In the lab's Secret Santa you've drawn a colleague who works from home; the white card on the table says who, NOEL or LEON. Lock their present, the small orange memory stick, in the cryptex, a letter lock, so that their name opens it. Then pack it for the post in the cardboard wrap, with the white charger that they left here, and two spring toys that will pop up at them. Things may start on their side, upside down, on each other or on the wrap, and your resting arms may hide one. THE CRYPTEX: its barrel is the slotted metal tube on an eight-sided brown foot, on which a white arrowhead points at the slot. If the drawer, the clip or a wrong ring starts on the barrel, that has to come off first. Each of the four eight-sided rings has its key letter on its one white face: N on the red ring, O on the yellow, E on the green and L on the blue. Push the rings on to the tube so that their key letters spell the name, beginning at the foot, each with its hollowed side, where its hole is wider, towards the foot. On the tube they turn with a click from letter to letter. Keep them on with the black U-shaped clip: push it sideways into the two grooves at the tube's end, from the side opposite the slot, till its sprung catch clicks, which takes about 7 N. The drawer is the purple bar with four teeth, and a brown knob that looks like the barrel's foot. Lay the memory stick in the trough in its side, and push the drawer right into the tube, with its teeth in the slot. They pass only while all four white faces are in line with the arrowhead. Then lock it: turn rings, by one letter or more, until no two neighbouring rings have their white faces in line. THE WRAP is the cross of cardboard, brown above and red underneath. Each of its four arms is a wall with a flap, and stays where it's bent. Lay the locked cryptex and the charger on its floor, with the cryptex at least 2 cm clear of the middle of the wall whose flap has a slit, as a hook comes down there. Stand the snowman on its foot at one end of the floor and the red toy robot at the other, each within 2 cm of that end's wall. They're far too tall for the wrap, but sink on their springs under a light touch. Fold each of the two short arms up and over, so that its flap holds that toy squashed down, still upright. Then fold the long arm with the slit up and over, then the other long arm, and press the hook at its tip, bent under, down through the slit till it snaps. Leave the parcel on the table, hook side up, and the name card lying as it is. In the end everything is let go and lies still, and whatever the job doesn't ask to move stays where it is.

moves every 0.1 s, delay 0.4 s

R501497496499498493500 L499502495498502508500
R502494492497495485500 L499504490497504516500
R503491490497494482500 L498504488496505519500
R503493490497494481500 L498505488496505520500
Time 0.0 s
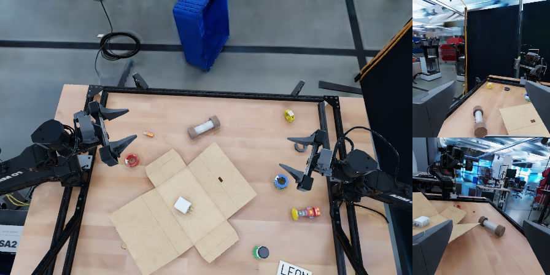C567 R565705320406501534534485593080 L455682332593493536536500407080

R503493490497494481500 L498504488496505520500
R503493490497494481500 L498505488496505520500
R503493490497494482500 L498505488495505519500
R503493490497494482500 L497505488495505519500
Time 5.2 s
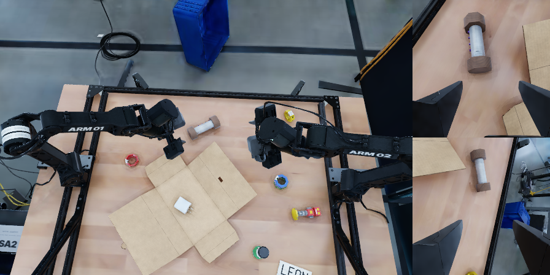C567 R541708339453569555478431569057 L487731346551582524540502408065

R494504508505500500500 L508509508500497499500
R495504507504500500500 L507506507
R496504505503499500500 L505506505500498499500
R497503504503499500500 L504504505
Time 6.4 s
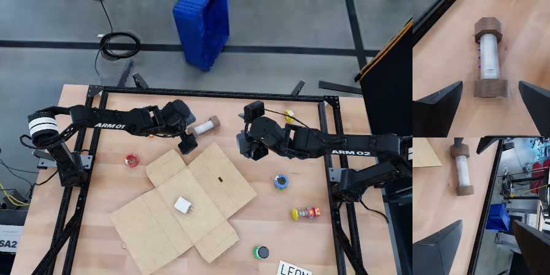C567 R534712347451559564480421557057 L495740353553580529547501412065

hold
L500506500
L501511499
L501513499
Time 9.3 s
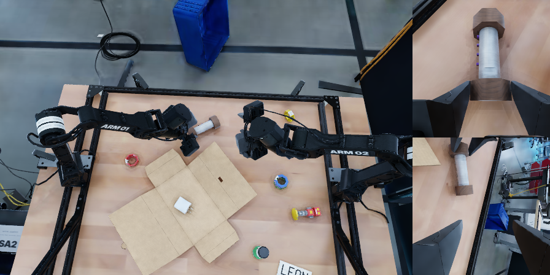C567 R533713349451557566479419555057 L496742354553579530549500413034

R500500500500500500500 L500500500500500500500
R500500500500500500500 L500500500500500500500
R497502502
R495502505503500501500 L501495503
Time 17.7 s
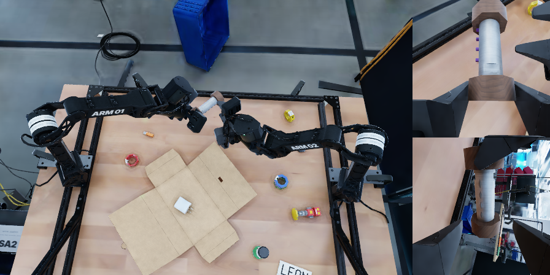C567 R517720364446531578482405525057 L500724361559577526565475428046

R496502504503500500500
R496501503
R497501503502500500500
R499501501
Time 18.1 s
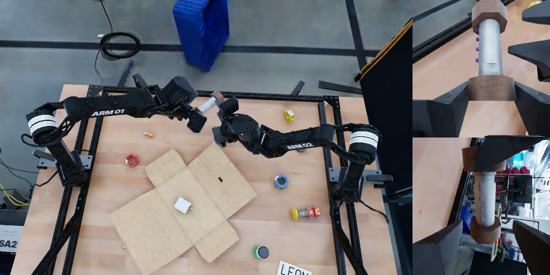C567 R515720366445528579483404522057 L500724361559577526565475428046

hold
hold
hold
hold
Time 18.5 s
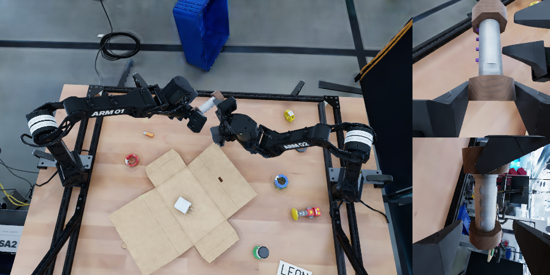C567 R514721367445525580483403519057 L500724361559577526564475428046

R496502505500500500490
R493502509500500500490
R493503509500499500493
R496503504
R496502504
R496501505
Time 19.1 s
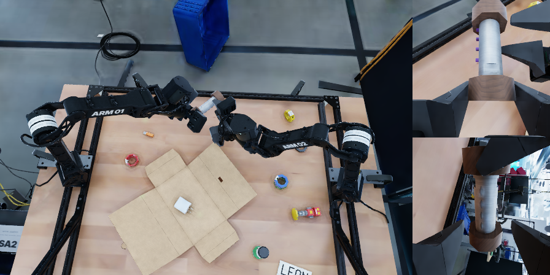C567 R513721369446525580483403519048 L500724361559577526564475428046

R496501504
R497502504
R497501504
R496502503
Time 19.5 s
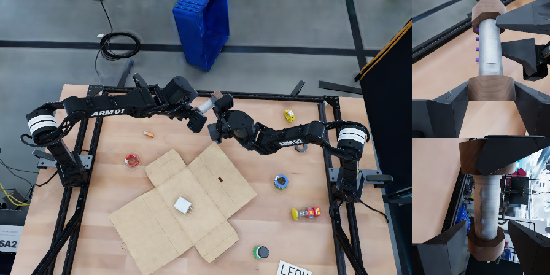C567 R512722371445525580483403519046 L500724361559577526564475428046

R497502504
R498501502
hold
hold
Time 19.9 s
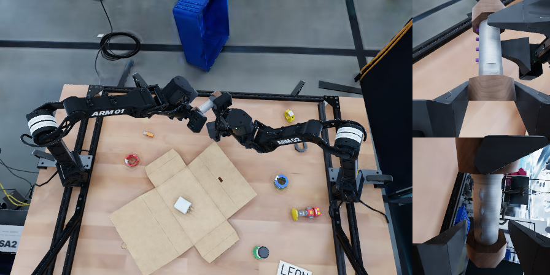C567 R510723373445526579483403519046 L500724361559577526564475428046

hold
hold
R500500501501500500460
R500500500501500500460
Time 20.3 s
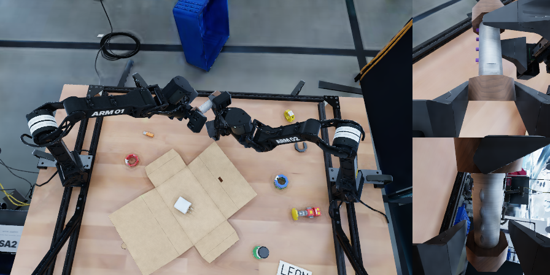C567 R510723373445526580483403519046 L500724361559577526564475428046

R500500500500500500467
R500500499500500501473
R500499500500500501473
R500500500500500500473
R500500501 L498501497
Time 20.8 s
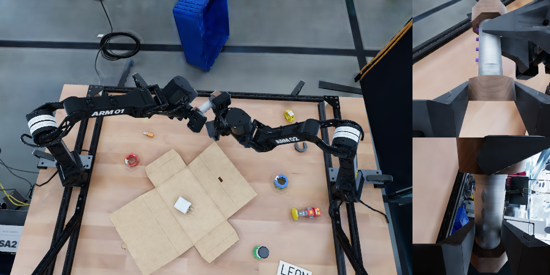C567 R510723373445525580482403518028 L500724361559577526564475428046

R501500502 L496500495
R501500502 L494500495
R501500501 L495501495
R504501504 L490501491
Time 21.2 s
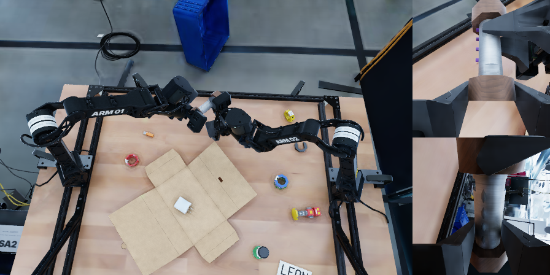C567 R510723373445525579482403518028 L500724361559576526564475428046

R507500506 L485501486
R508500508 L482501483
R508500508 L482501483
R508499508 L483501483499500501490
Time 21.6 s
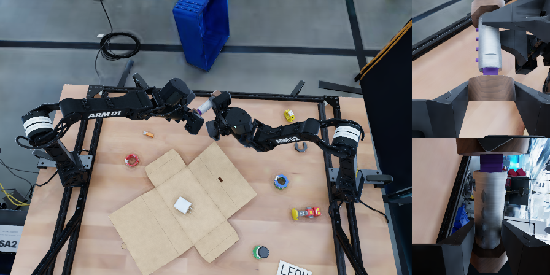C567 R511723374445525579483403519028 L497724359559577526564475427046

R509499508 L483501483
R505502503495498504490 L481509495503507502490
R502504498488497508490 L478519507506513504490
R500505495484496511490 L478522513508517505490
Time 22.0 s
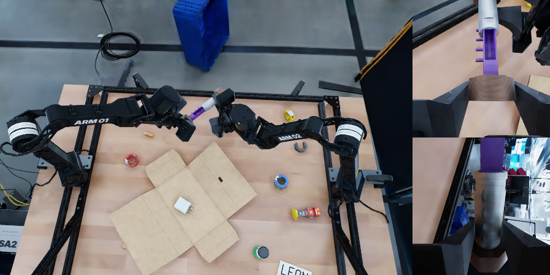C567 R514724377445526579483403519028 L490724352559577526564475427046

R500506495484495511490 L479522512507518504490
R500505495485495512490 L479522512507518504490
R500505496485495511490 L478522513508517504490
R501506495484496511490 L478522511508517505490
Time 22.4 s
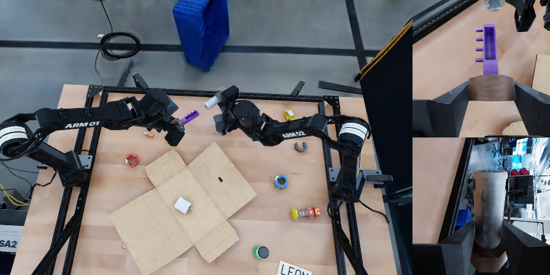C567 R516725377440530574491405531028 L482729353560577521553482417046

R500505495484495511490 L478522512507518505490
R500505495484495511490 L480522511507517505490
R500505495485496511490 L482522510506515504490
R500504495485496512490 L489520505503509502490
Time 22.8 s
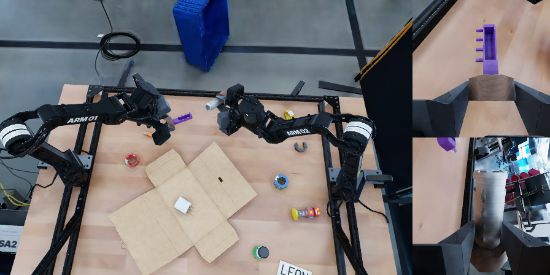C567 R516727375431535564504414551028 L474737358561578514532492406046

R501505496484495511490 L495518502501503501490
R501505496484495511490 L499511500
R500505495484495511490 L499505500
R500505494485496511490
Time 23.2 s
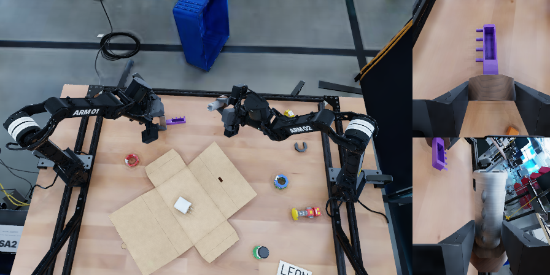C567 R516729374423535553515428568028 L467745362560580508512501401046

R500505494485495511490
R500506495484495511490
R500505495484495511490
R500504495484496511490
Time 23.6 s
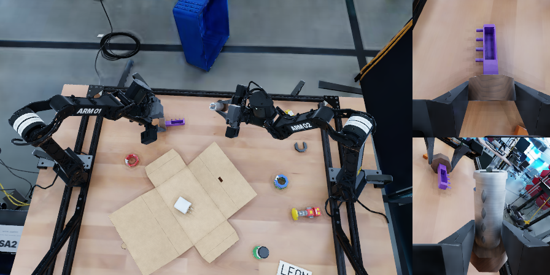C567 R516731372415532541520448583028 L467748361559580507512501401046

R501505495485496511490
R501505496485495511490
R501505496484495511490
R500506496486496510490
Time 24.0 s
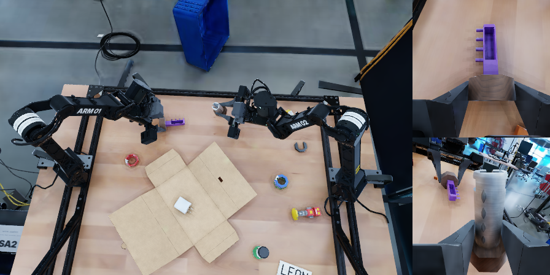C567 R516733370409526531523470593028 L467748361559580507512501401046

R500507497488497509490
R500509498494498505490
R500511499
R500509499
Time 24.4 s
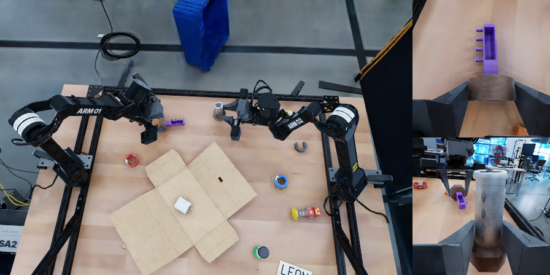C567 R516735369404516522522495597028 L467748361559580507512501401046

R500505499
R500504500
R500505500
R499506500
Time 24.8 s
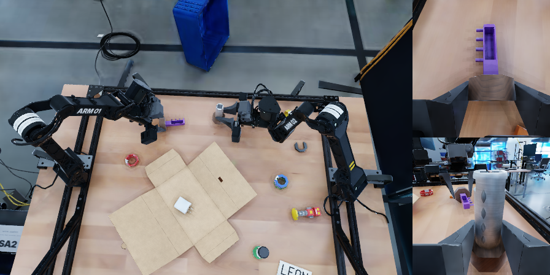C567 R516739368403513520520501598028 L467748361559580507512501401046

R499505500
R500504500
R500504500
R500503500
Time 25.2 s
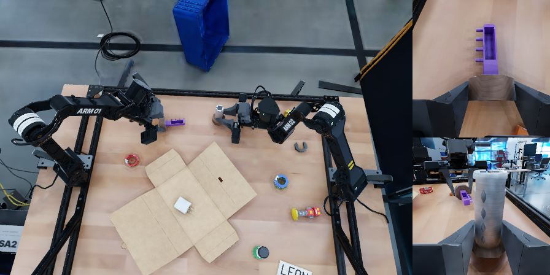C567 R516741368403513520520501598028 L467748361559580507512501401046

hold
hold
hold
hold
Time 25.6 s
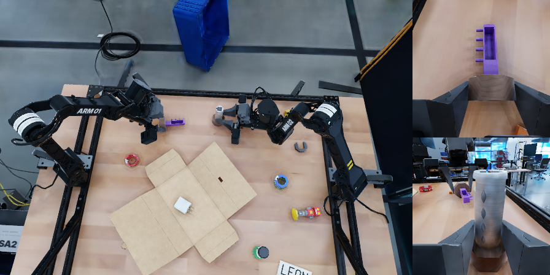C567 R516743368403513520520500598028 L467748361559580507512501401046

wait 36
R500499501500500500535 L500500500500500500519
R500500500500500500535 L500499500500500500519
R500500500500500500530 L500500500500500500517
R500499500500500500510
hold
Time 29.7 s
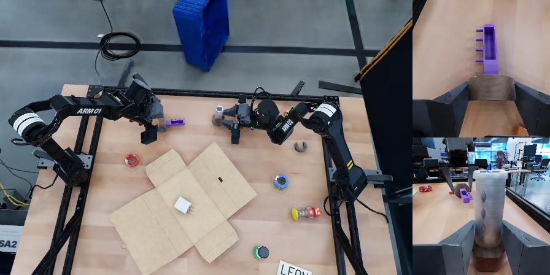C567 R516743368403513520520500598031 L467748361559580507512501401046

hold
hold
R517490495 L492485498500501501500
R535479491500500499500 L483470495500502502500
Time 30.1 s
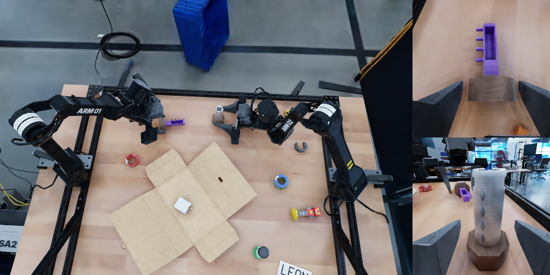C567 R516743368403513520520501598061 L467748361559580507512501401064

R536485482498502493500 L482477492501507505500
R528495476496504488500 L486493490501512507500
R518502478496503489500 L491499492501510506500
R519502478496503490500 L491500492501510507500
R521502475495504488500 L490501492501511508500
R519503477496504489500 L491501493501510507500
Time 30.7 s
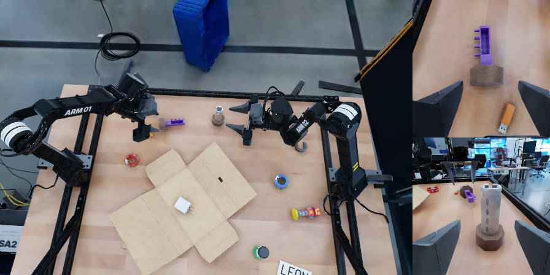C567 R528737361405522521522502597061 L461741359555583503503501400064

R519504478496504489500 L492504493500510507500
R521502475496504488500 L492506493501511508500
R519503477496503489500 L494506494501510507500
R520503478496504489500 L494509495501510507500
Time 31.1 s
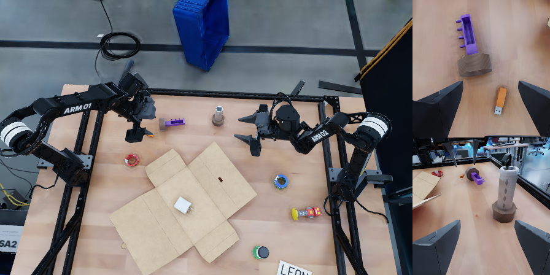C567 R536738352411538524528504596061 L457741356547588496488502401064

R522502475495504488500 L494511495501511507500
R519503477495504489500 L494510496501510507500
R520503478496504489500 L497505498500505503500
R522502474496504488500
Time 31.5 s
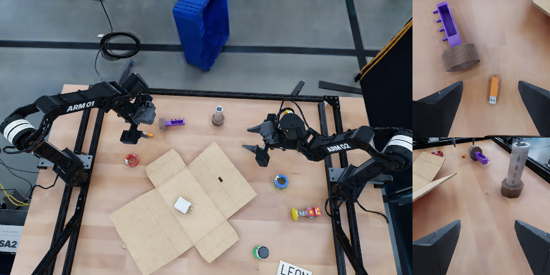C567 R543738342418551526532504595061 L455743353538592491475501403064

R519503477496504489500
R519503478495504489500
R522502475495504488500
R519501478496503490500
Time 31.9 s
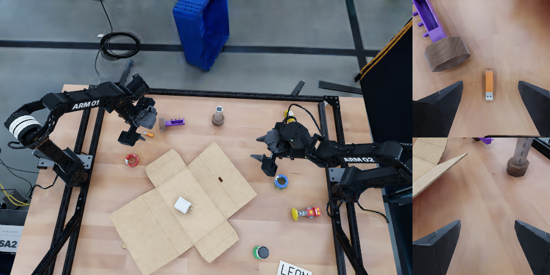C567 R552740332430566526538504592061 L453746352532594489466500406064

R520502478496504490500
R519501477496504490500
R519502478496504489500
R510500489498502494500
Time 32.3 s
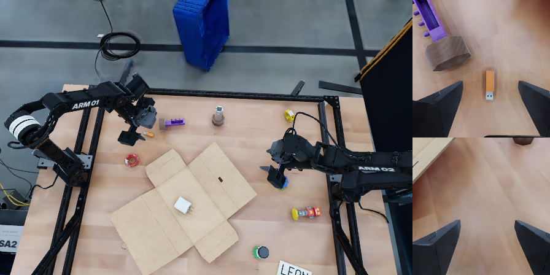C567 R560741322443578525544503590061 L453746352532594489466500406064

R507500491499501496500
R509500490498502495500
R509500489498502495500
R507500491498502496500
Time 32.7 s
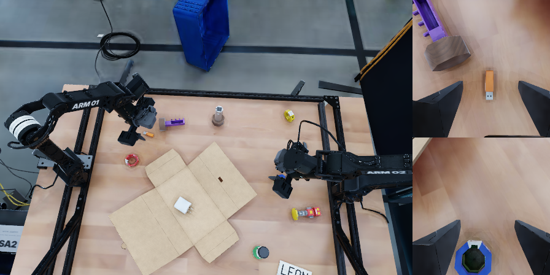C567 R567741315454586523548502588061 L453746352532594489466500406064

R506500493499501497500
R505500494499501498500
R504500496499501498500
R503500496
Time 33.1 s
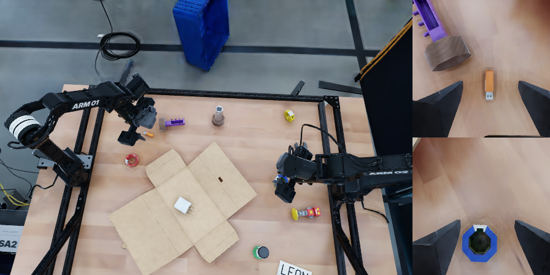C567 R569741311460589522549501587061 L453746352532594489466500406064

R502500496500501498500
R503500496
R503499497499501498500
R501499498
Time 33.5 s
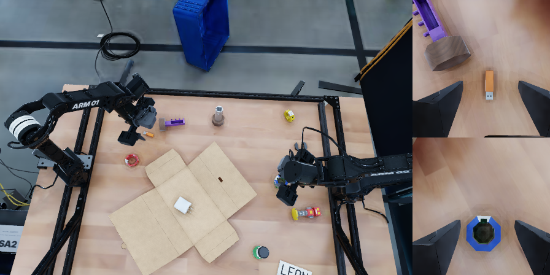C567 R571741309463590521550500587061 L453746352532594489466500406064

hold
hold
hold
hold
